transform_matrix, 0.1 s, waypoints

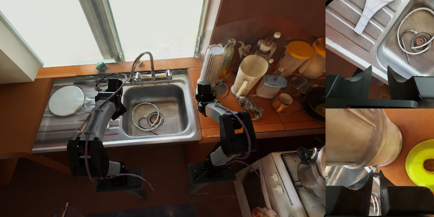R 404 -243 259, 75 -36 -55, -65 -58 -50, 12. L 289 229 303, 37 27 -89, 57 -82 -1, 30. Camera -162 12 1085, 52 -2 -86, -8 -100 -2
right matrix: 0.142 -0.646 0.750 0.404 -0.732 -0.579 -0.359 -0.243 0.666 -0.499 -0.555 0.259; gripper: 0.012
left matrix: 0.736 0.566 0.372 0.289 0.499 -0.824 0.267 0.229 0.458 -0.011 -0.889 0.303; gripper: 0.030

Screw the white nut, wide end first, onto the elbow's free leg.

right matrix: 0.107 -0.698 0.708 0.401 -0.752 -0.523 -0.401 -0.244 0.650 -0.489 -0.581 0.257; gripper: 0.000
left matrix: 0.736 0.565 0.373 0.289 0.499 -0.825 0.264 0.229 0.457 -0.008 -0.889 0.302; gripper: 0.031
